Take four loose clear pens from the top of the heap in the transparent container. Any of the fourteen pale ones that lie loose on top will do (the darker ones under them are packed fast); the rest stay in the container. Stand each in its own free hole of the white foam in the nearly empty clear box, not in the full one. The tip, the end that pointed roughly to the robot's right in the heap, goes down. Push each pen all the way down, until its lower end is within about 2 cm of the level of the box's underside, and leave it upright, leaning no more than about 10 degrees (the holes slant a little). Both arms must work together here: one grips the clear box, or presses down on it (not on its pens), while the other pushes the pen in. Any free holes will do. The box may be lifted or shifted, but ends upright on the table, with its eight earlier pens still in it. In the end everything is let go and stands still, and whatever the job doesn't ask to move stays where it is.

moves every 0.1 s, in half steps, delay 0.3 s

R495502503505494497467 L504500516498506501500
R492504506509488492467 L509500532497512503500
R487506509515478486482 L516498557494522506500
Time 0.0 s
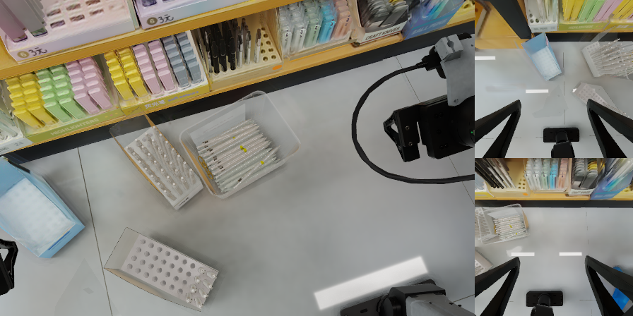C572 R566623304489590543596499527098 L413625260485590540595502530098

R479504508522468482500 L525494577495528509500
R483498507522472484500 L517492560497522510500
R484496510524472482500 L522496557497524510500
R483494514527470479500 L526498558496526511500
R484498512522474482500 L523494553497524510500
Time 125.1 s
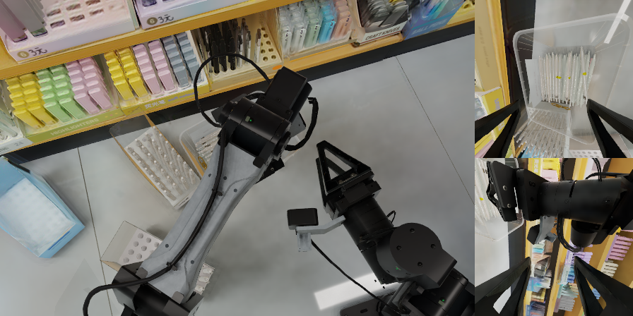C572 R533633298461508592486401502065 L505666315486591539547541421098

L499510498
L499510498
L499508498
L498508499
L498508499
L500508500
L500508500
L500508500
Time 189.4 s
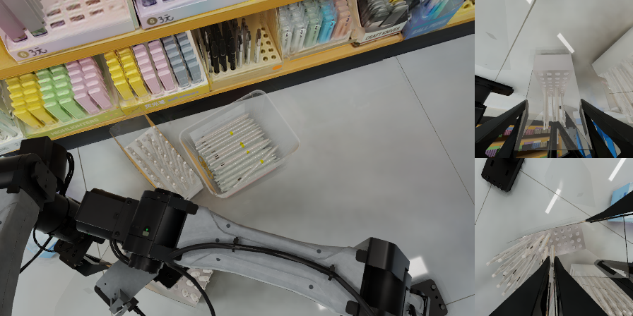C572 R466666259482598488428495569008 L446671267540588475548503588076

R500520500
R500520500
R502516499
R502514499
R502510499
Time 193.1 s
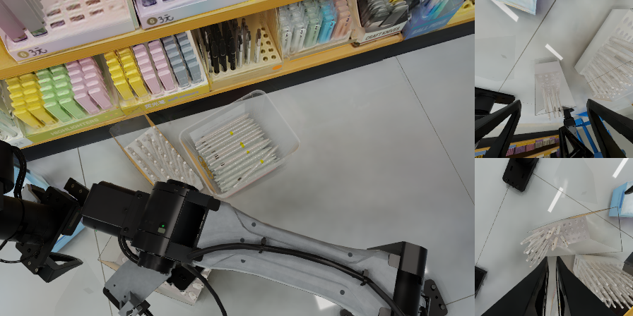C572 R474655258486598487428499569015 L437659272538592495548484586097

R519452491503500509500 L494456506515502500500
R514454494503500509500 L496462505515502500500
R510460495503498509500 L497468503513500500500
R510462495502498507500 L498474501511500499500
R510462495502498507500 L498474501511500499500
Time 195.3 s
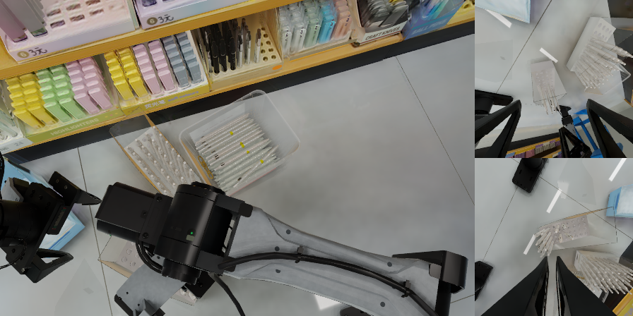C572 R479649257482598488427495569015 L436651273538592503548477585097

R480514492498490501500
R472520489495484503500
R467536484495482503500
R465544483497482503500
R473534485497488503500
R481538488498492501500
R488542492
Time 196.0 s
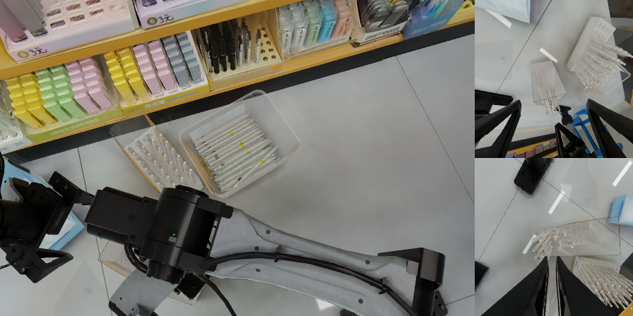C572 R474653255483597485422496562015 L436651273538592503548477585097

R490544493
R490538493
R491530495
R494530498
R496528501
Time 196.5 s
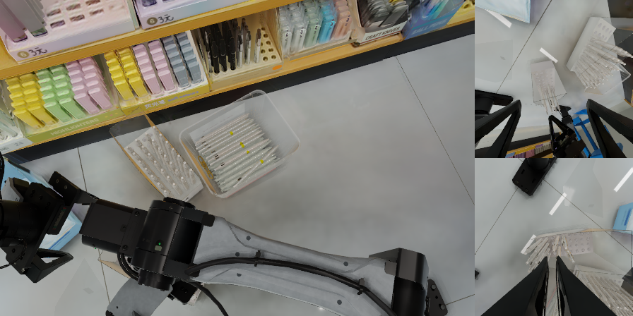C572 R471659253484597483419497559015 L436651273538592503548477585097

R498526501
R498524501
R500524500
R500516500
R500510500
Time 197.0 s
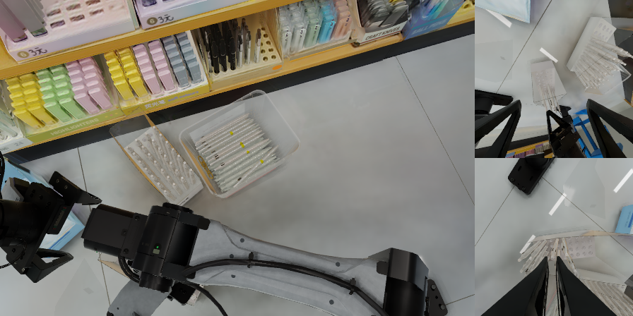C572 R471663252484597483419497559015 L436651273538592503548477585097

R500506500
R502506499
R502506499
R504506499
R504504499
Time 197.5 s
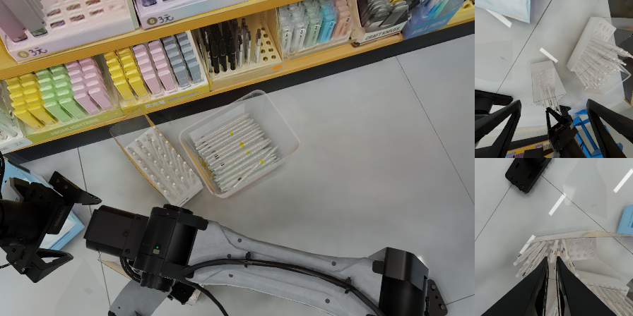C572 R470665253483597483419496559015 L436651273538592503548477585097

hold
R500496500
R500494500
R500496500
R500496500
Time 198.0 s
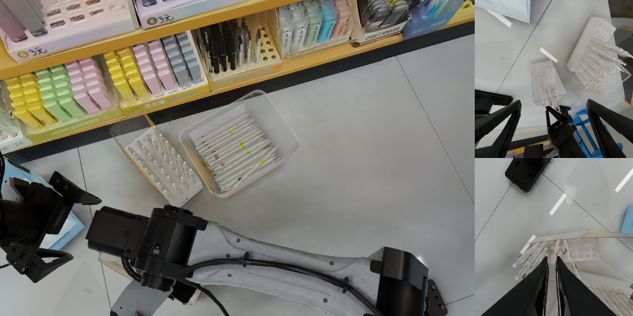C572 R471666252484597483419497559015 L436651273538592503548477585097

R502496501
R502496501
R502496501
R500494500
R500494500
R494494500
R489494503
R487494502
R482494503
R482500503
R485508502
R492516500
R496524499498498493500
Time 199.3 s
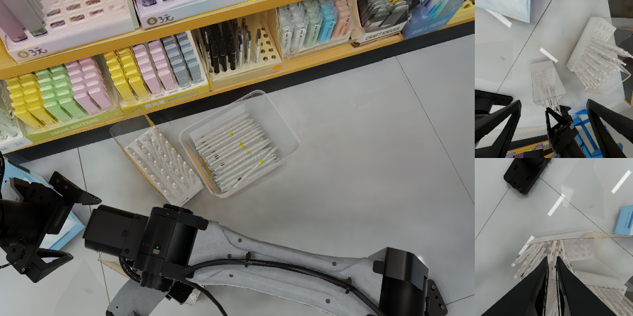C572 R469663253481597484420494559015 L436651273538592503548477585097

R499524498498498493500
R499524498498498493500
R499524498498498493500
R499524498498498493500
R498522499500498494500
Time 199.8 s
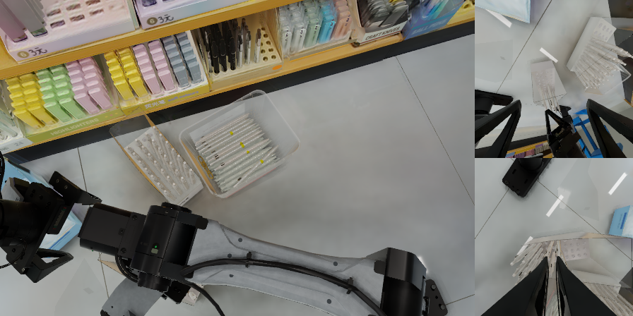C572 R468662253480597484420493559015 L436651273538592503548477585097

R499522502500500494500
R501522504502500494500
R503522505504500495500
R503522505504500495500
R503522505504500493500
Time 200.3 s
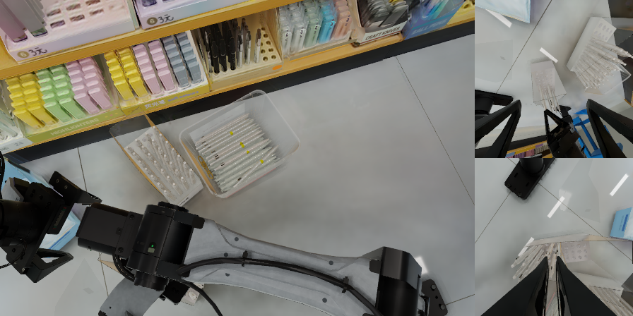C572 R467662252480596481420495559015 L436651273538592503548477585097

R502522507504500493500
R502500507504500495500
R504478507504500495500
R504464507504500495500
R506452506
R511456505
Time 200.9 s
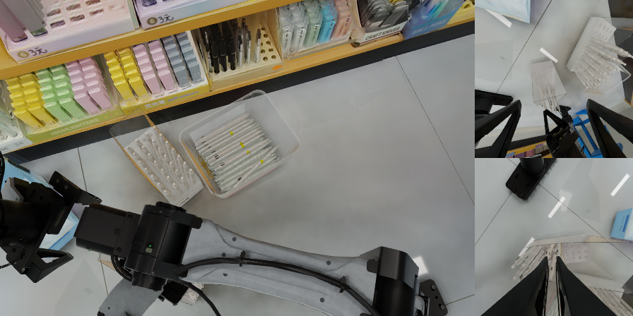C572 R466662252482596481419497559015 L436651273538592503548477585097

R514464502
R514478502
R509480505
R505478506505500504500
R503478505505500504500
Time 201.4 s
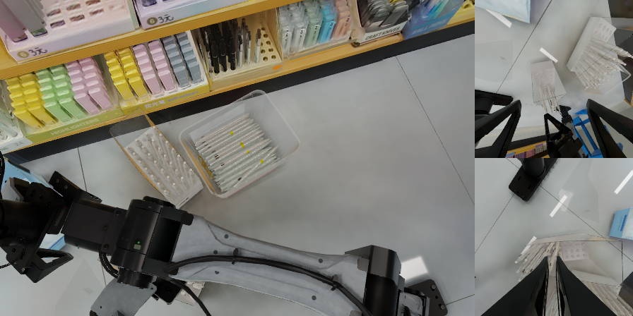C572 R467659252485597481419499559015 L436651273538592503548477585097

R501478504505500506500
R501482502503500505500
R502486501
R502486501
R502486501
